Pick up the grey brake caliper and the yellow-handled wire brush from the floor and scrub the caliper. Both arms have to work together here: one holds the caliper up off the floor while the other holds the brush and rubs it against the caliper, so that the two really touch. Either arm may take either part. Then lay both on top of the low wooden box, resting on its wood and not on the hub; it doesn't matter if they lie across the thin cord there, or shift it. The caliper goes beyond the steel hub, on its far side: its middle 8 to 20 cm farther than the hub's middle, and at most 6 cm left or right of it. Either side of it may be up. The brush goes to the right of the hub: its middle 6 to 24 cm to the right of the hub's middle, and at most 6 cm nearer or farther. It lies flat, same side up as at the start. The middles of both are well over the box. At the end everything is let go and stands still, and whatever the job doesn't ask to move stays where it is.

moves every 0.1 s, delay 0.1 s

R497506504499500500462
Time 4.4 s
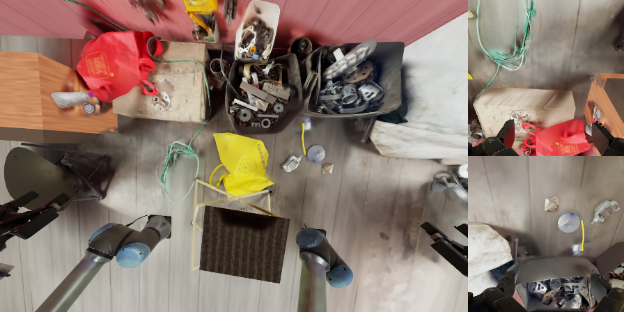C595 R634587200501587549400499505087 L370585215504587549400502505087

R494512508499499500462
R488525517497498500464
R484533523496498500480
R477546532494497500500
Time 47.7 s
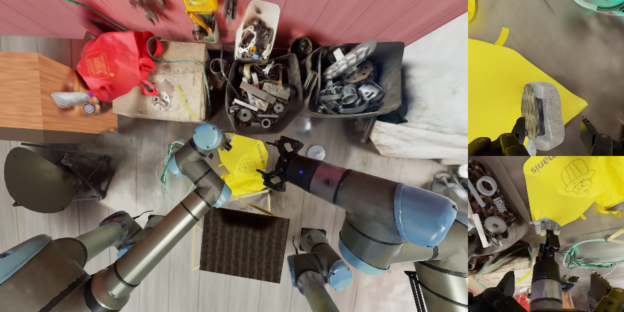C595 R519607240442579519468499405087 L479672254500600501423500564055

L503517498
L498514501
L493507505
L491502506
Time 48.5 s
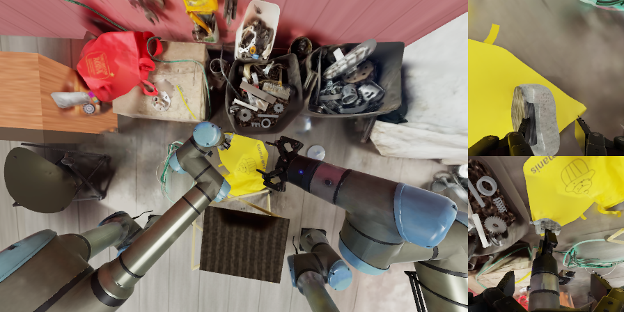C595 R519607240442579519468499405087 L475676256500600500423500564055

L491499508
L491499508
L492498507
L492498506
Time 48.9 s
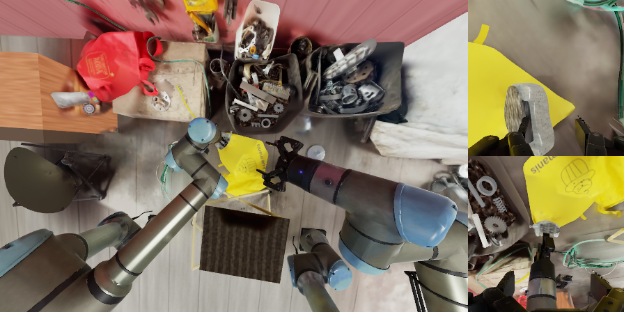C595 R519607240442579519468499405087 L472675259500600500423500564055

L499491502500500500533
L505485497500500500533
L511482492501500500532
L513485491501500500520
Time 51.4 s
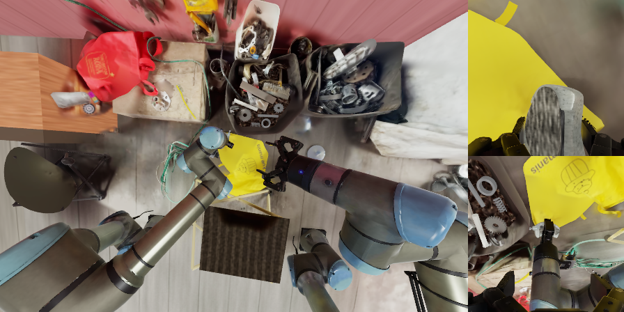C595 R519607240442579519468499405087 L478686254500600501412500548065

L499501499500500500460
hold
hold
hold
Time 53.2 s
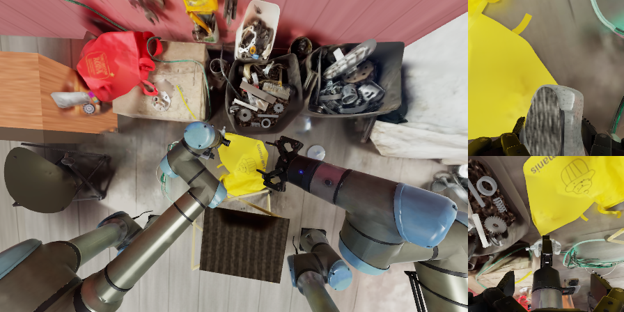C595 R519607240442579519468499405087 L473662257504600503404503528065

L484440518504467492490
L482447524504464492490
L481453528504463491490
L477467536504462491490
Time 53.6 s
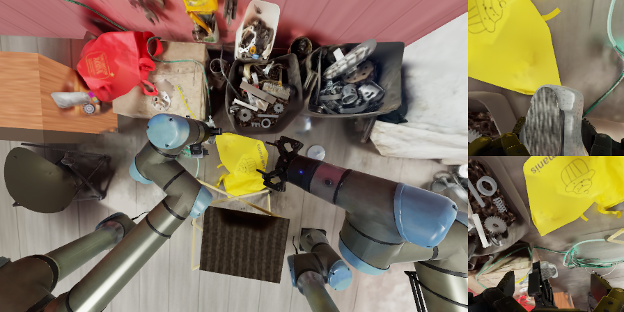C595 R519607240442579519468499405087 L467644265510599511402512485065

L474476542505462491490
L470486548505461492490
L469490550504461492490
L469493551504461491490
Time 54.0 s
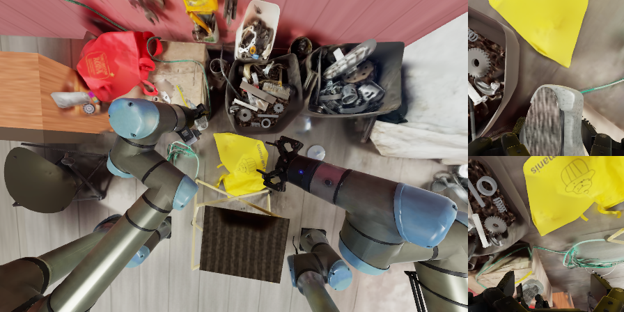C595 R519607240442579519468499405087 L457637281513597522422523442065

L469493551504461491490
L469493552505460491490
L469493552505460491490
L468493552505460491490
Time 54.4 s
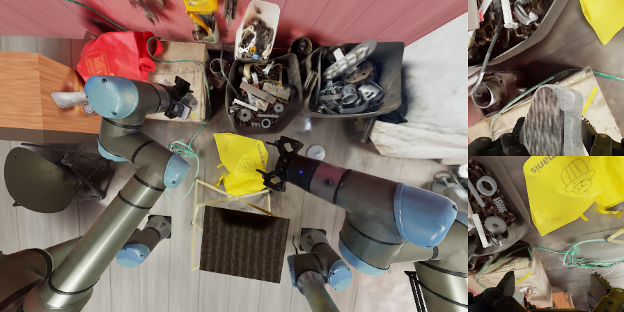C595 R519607240442579519468499405087 L445635299509594533463534414065

L468493551504461491490
L468493551504461491490
L468494550504461491490
L469499548504464492490
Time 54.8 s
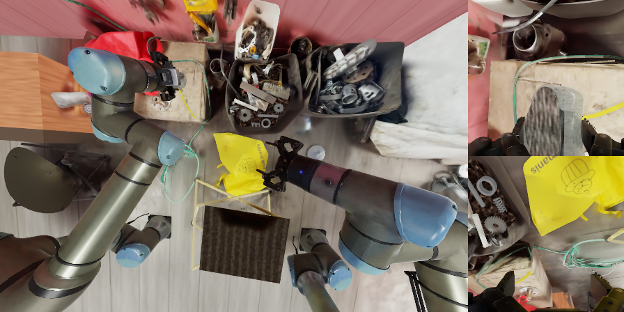C595 R519607240442579519468499405087 L433634317501591541512540409065

L470504545504467493490
L472516538503474495490
L474524534502480496490
L479532526501487497490
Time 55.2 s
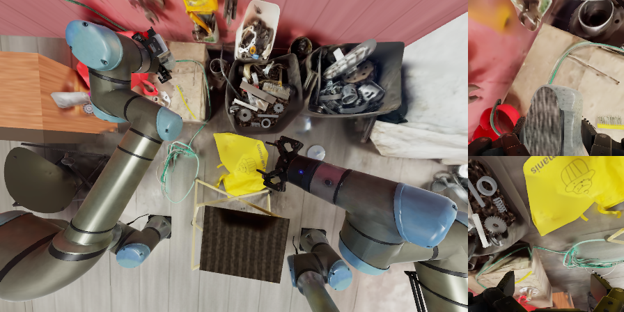C595 R519607240442579519468499405087 L423639332493590543545541421065

L483532522501491498490
L489530513501495499490
L493525509
L497518503
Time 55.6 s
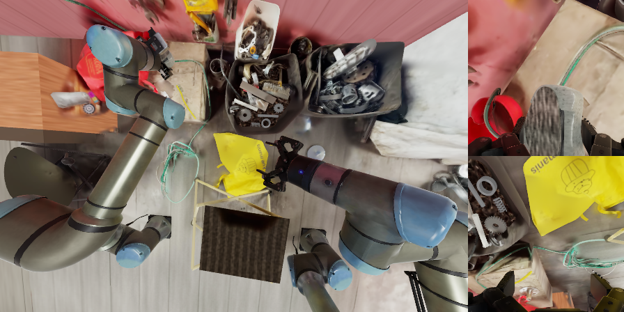C595 R519607240442579519468499405087 L418650338491590543552541425065

L498515501
L499508500
L500505501
hold
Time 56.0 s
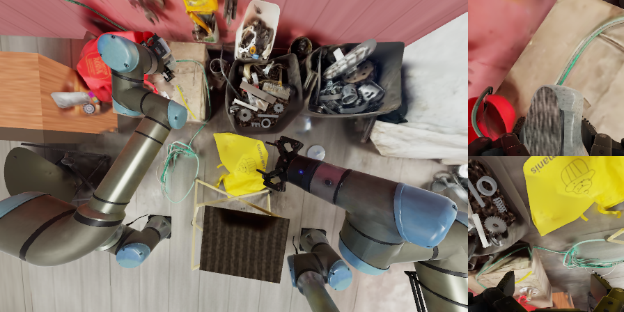C595 R519607240442579519468499405087 L418654338491590543553541425065

hold
hold
hold
L500500500500500500516
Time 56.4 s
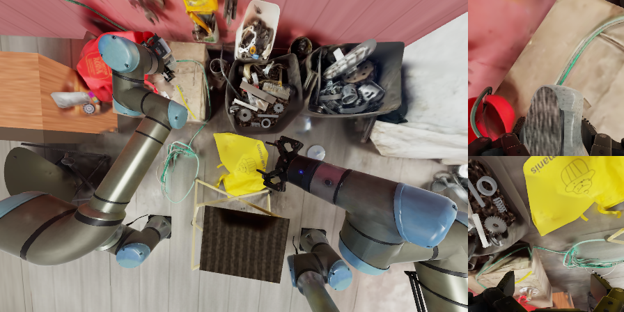C595 R519607240442579519468499405087 L418654338491590543553541425065

L500500500500500500516
L500500500500500500516
L500500500500500500511
hold
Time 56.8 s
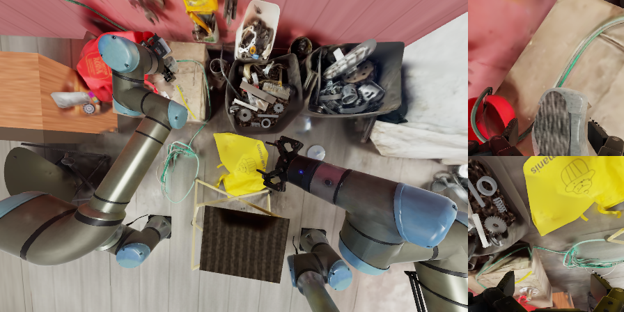C595 R519607240442579519468499405087 L418654338491590543553541425080

hold
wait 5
L500497499
L500494497
L501485493
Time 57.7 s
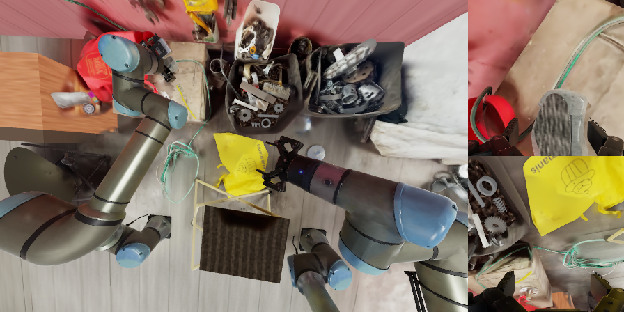C595 R519607240442579519468499405087 L418654338491590543553541425080

L502478490
L503469485
L503465482
L502460476
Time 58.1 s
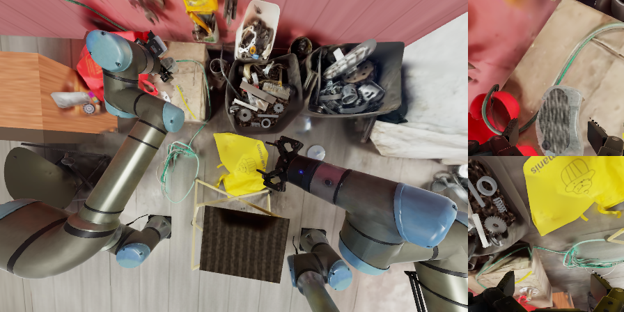C595 R519607240442579519468499405087 L419644333491590543553541425080

L501459473
L500460473
L499464475
L499475481
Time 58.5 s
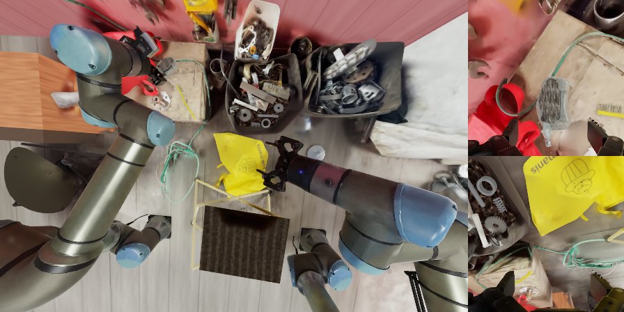C595 R519607240442579519468499405087 L419630324491590543553541425080

L499483486
L500492494
L500496497
hold
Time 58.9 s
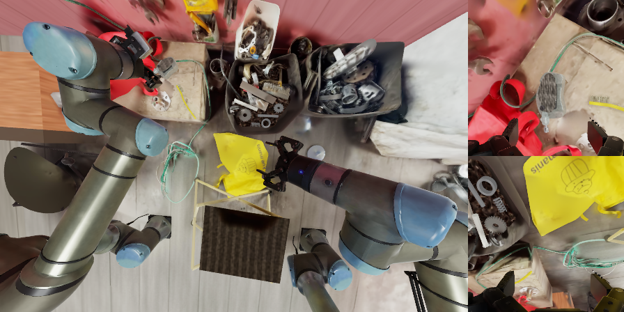C595 R519607240442579519468499405087 L418626320491590543553541425080

hold
hold
hold
hold
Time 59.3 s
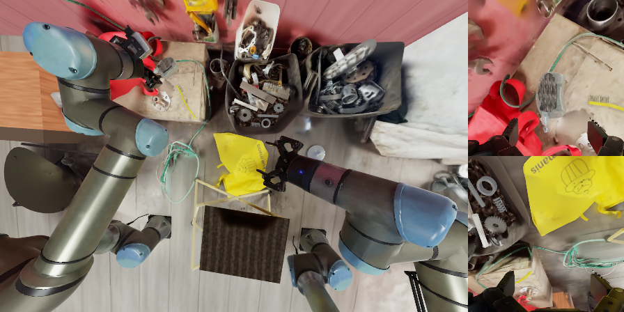C595 R519607240442579519468499405087 L418626320491590543553541425080

hold
hold
hold
hold
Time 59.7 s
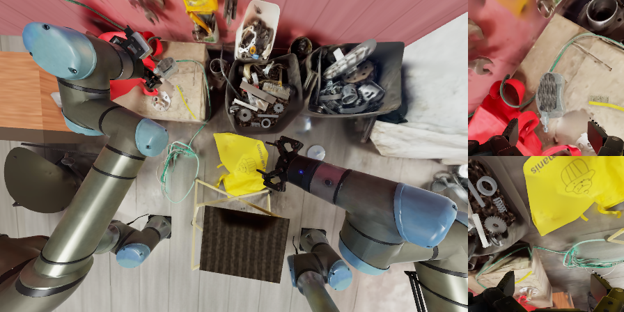C595 R519607240442579519468499405087 L418626320491590543553541425080

hold
hold
hold
hold
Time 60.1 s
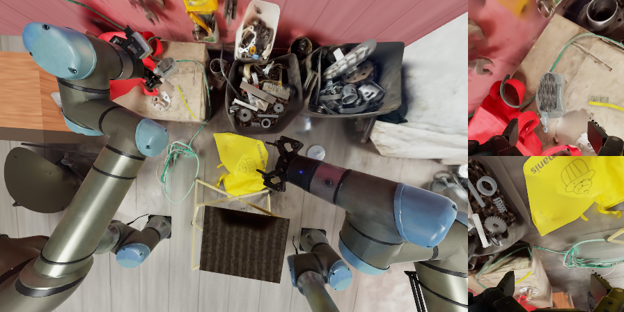C595 R519607240442579519468499405087 L418626320491590543553541425080

done
